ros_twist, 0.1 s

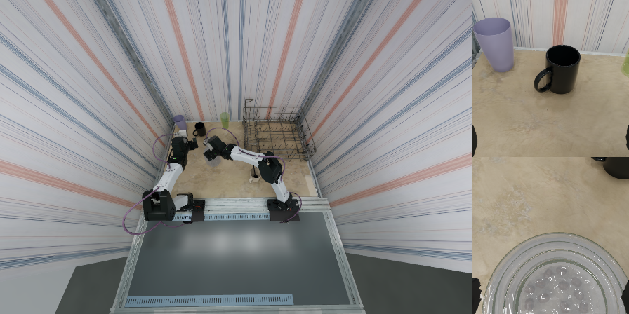R 341 178 156, 47 58 -66, 78 -62 0, 91. L 383 313 230, 92 7 -38, 9 -100 4, 91. Camera -167 -2 954, 49 0 -87, -1 -100 -1

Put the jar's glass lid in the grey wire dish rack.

right_twist: {linear: {x: 0.000, y: 0.005, z: 0.002}, angular: {x: 0.00, y: 0.00, z: 0.00}}
right_gripper: {position: 0.091}
left_twist: {linear: {x: 0.000, y: 0.000, z: 0.000}, angular: {x: 0.00, y: 0.00, z: 0.00}}
left_gripper: {position: 0.091}
